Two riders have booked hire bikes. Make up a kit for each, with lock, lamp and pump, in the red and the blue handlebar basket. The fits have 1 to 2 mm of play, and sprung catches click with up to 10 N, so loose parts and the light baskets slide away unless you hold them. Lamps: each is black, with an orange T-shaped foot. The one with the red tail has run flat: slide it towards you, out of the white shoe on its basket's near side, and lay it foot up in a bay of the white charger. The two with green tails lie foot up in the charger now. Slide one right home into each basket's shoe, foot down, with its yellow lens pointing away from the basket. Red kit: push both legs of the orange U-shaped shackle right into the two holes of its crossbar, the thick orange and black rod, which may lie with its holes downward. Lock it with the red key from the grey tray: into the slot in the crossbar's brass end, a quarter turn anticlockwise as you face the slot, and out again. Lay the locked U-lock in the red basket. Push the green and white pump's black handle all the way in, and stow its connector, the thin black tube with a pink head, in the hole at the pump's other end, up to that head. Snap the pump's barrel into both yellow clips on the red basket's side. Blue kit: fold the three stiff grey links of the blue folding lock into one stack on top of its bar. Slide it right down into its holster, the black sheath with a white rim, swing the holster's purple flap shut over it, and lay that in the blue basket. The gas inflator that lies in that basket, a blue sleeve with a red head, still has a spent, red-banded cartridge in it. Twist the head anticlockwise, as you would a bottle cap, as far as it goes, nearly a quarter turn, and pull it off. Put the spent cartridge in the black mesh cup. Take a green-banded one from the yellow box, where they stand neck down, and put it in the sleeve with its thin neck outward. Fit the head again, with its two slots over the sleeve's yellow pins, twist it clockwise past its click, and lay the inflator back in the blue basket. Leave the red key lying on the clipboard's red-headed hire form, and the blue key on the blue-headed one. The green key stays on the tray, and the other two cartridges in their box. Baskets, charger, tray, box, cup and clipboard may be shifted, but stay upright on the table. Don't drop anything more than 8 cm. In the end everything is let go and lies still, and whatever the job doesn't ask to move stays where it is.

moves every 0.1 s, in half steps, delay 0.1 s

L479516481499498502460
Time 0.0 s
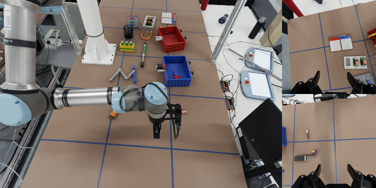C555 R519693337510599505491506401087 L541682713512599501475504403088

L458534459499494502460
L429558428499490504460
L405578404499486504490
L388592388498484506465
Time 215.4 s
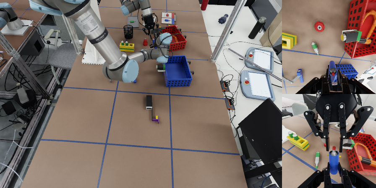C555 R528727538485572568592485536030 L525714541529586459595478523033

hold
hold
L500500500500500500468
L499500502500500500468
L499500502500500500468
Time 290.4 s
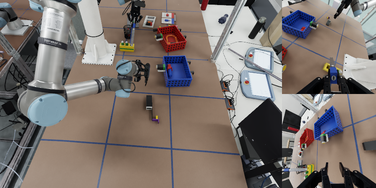C555 R501711443531578554480561423041 L483701560486581443408468478021

R537512376476600553500
R536526375476600553500
R536540375478600554500
R534560377478602554500
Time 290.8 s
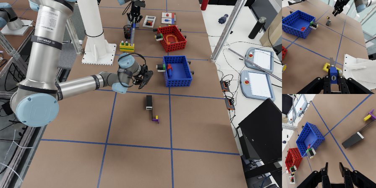C555 R506714428530590532438544435041 L483701560486581443408468478021

R533574378478602554500
R533594378476602553500
R533608378476602553500
R531610384479596549500
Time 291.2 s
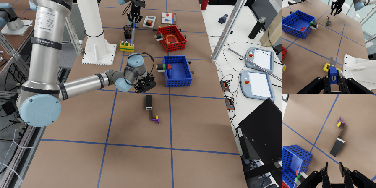C555 R510723414518598513409522465041 L483701560486581443408468478021

R530608391478590547500
R522580421485566534500
R514552447490544523500
R508530471494524513500
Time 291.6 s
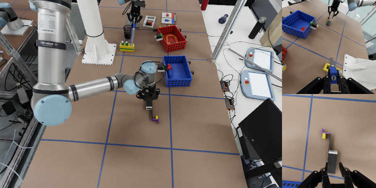C555 R513735402503600501400503496041 L483701560486581443408468478021

R504514485497512508500
R502508491498506503500
R502504494
R501502496
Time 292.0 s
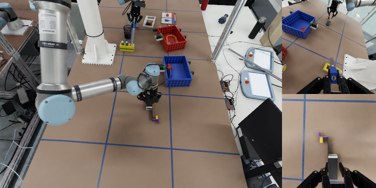C555 R513737401500600500400500502041 L483701560486581443408468478021

hold
hold
hold
hold
R498524509501500498524
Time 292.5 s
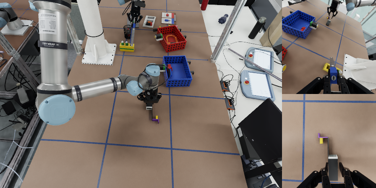C555 R513737400500600499400500502041 L483701560486581443408468478021

R498548519501502498524
R498572519501502498524
R499588517502502501524
R498582512502502501513
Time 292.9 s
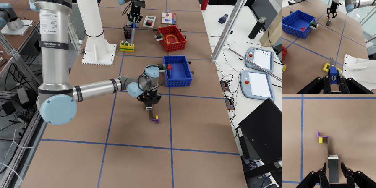C555 R513743402501600500400501503066 L483701560486581443408468478021

R498572509
R498550506
R499532504
R498518503
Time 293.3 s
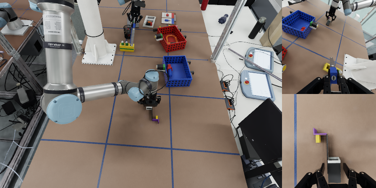C555 R513751402500600500400500504066 L483701560486581443408468478021

R498510503
R498506503
R498504503
R500502503
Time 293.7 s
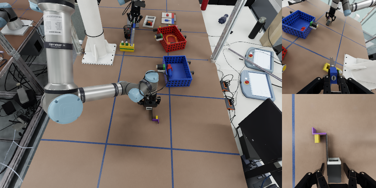C555 R513752402500600500400500504066 L483701560486581443408468478021

hold
hold
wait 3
R498500499500500500460
R498500499500500500460
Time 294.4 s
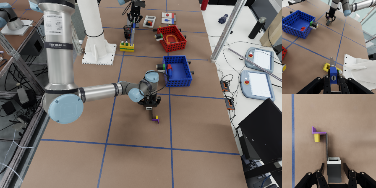C555 R513752403500600500400500503066 L483701560486581443408468478021

R498500499500500500460
hold
R500500500500500500460
R500500500500500500460
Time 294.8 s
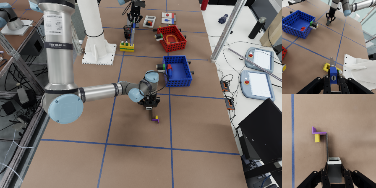C555 R513752403500600500400500503043 L483701560486581443408468478021

R500500500500500500460
R500500500500500500460
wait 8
R500470500
R500442500
R493424525495486491490
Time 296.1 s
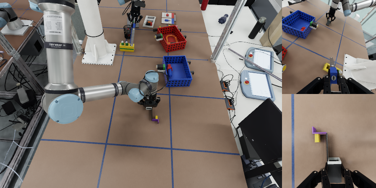C555 R513751403500600500400500503043 L483701560486581443408468478021

R484414549490472484490
R473426588482452471490
R459440623477434461490
R451454648473420453490 L526478483503502502490
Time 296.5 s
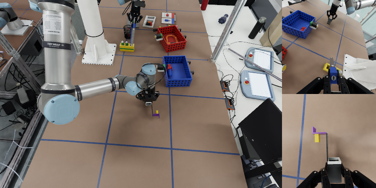C555 R511741409508600496401508490043 L483701560486581443408468478021

R446460664470412448490 L552458467506502505490
R444464673468408447490 L592428443512504507490
R443464677468408447490 L624406425515504510490
R442466679467406445490 L641396400519506515490
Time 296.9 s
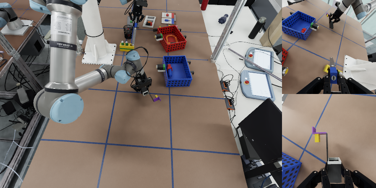C555 R505737429532594491415524453043 L490696555483582446408467478021

R441466680468406444490 L650394382523508519490
R441466680468406444490 L646408355528510522490
R440466682468406444490 L636424335533510526490
R438464684470406445490 L623446317536512531490
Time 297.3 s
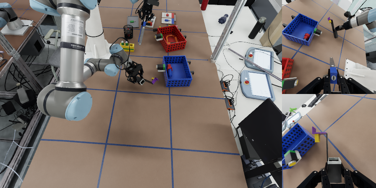C555 R497734453558582497452531418043 L510684538473586458411461477021

R437464685470406445490 L610462304539512534490
R437466682468408444490 L597474294541514535490
R435468681468408444490 L588480289543514536490
R440470669470414448490 L539484291543514536490
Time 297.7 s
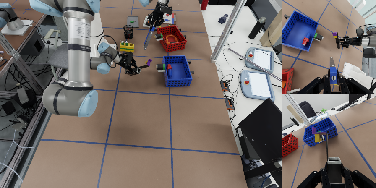C555 R491730472571569512490527404043 L521682517461588472415454475021

R444472654472420452490 L489486295543514536490
R457480612479442465490 L444492333536512531490
R473486573486464476490 L412500369530510526490
R484492539493480487490 L412512427520508516490
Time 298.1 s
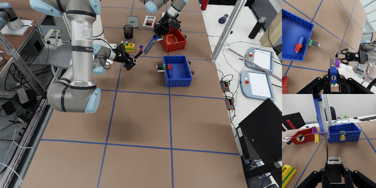C555 R484727490577557528524515404043 L519682492446584490421446471021

R492496519496490492490 L419526474513504510490
R497498510 L441524497508502506490
R498500506 L462518506
L478512505
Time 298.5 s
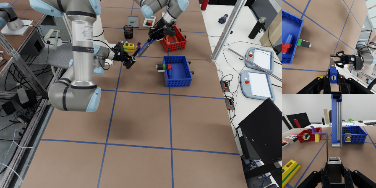C555 R484726492578555530528513405043 L512684490444582494422445470021

L489508504
L493504502
L496504502
hold
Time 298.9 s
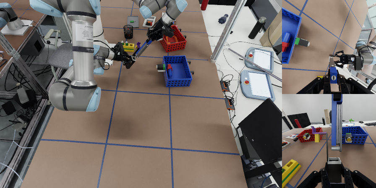C555 R484727492578555530528513405043 L511685490443582495423445470021

hold
hold
hold
hold
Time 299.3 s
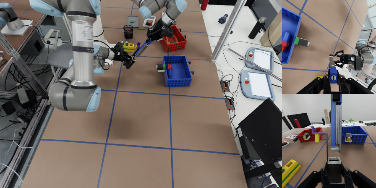C555 R484727492578555530528513405043 L511685490443582495423445469021

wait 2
L498504503498500499490
L494510508496500499490
L493512509
L488516511494498501490
L487518513494498501490
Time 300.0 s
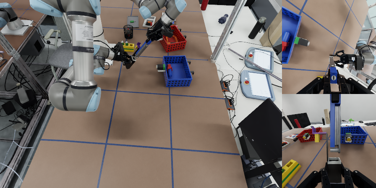C555 R484727492578555530528513405043 L510686491444582494422445470021

L488518511494498501490
L488518508
L488516506
L486516502
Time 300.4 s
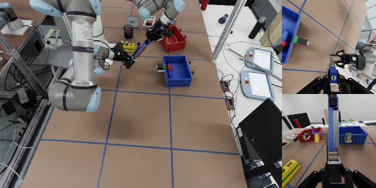C555 R484727492578555530528513405043 L509688493443582492423444470021

L487516500
L486516499
L487516500
L487516500
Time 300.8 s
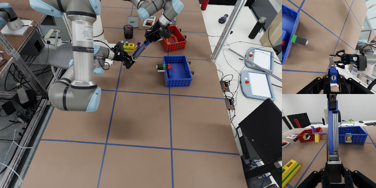C555 R484727492578555530528513405043 L507690493443582492423444471021

L487518500
L486520499
L484522498
L484524498
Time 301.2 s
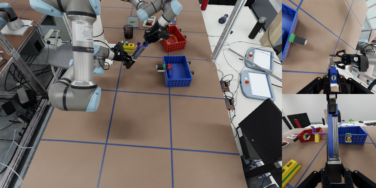C555 R484727492578555530528513405043 L506692493443582492423444471021

L484526498
L484526498
L484526498
L484526498
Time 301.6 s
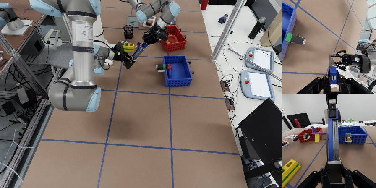C555 R484727492578555530528513405043 L504695492443582491423444471021

L484528498
L481528498
L481528498
L481528498
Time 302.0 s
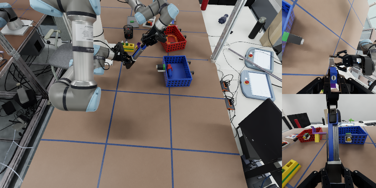C555 R484727492578555530528513405043 L502698492443582491423444471021

L481528498
L481528498
L481528498
L481528498
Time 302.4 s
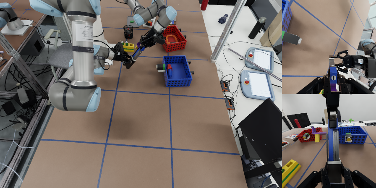C555 R484727492578555530528513405043 L499702492443582491423444471021

L483528499
L483528499
L483528499
L481530498
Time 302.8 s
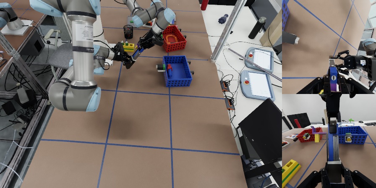C555 R484727492578555530528513405043 L497705492443582491423444471021

L481530498
L481530498
L481528498
L481528498
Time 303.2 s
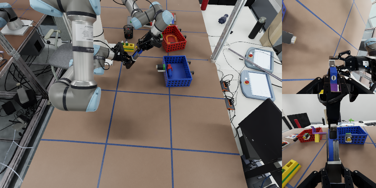C555 R484727492578555530528513405043 L495708491443582491423444471021

L483528499
L487522497
L491516498
L496510499
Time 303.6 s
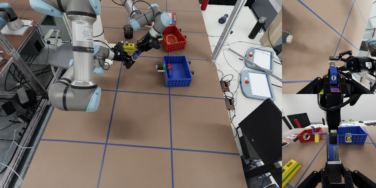C555 R483727492578555530528513405043 L493710491443582491423444471021

L497508500
L496506502
L496506502
L498506503
L498506503
R503498500 L499502502500500500522
